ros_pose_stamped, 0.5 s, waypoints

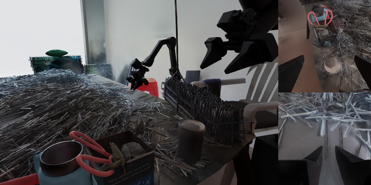R 399 -346 35, 55 41 -73, 58 -81 -2, 21. L 351 446 283, 75 2 -66, 2 -100 0, 86. Camera 641 804 332, -24 -93 -27, -97 25 0
right_pose: {position: {x: 0.3986, y: -0.3456, z: 0.0349}, orientation: {x: -0.886, y: -0.281, z: -0.348, w: 0.122}}
right_gripper: {position: 0.0205}
left_pose: {position: {x: 0.3506, y: 0.4461, z: 0.2828}, orientation: {x: -0.911, y: -0.010, z: -0.412, w: 0.005}}
left_gripper: {position: 0.0860}

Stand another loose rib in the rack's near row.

right_pose: {position: {x: 0.3996, y: -0.3432, z: 0.0105}, orientation: {x: -0.884, y: -0.284, z: -0.352, w: 0.116}}
right_gripper: {position: 0.0204}
left_pose: {position: {x: 0.3506, y: 0.4461, z: 0.2829}, orientation: {x: -0.911, y: -0.010, z: -0.412, w: 0.005}}
